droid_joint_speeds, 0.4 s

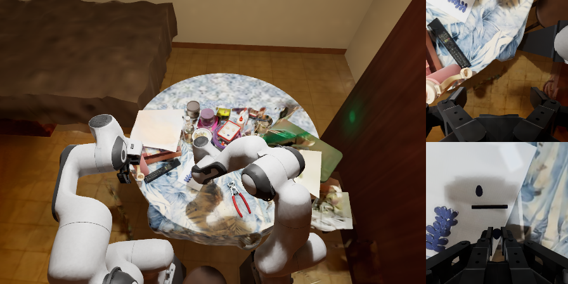R joints 13 28 21 -124 -17 147 9, 456 43 38, -4 -2 -100, -15 -99 2, 11. L joints 4 -40 7 -145 5 103 52, 324 343 357, -4 0 -100, -100 -1 4, 85. Camera -126 4 1250, 56 -1 -83, -2 -100 0

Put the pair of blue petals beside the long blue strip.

[-0.02, 0.00, 0.02, 0.00, -0.01, -0.01, 0.00, 1.00, 0.00, 0.00, 0.00, 0.00, 0.00, 0.00, 0.00, 0.00]
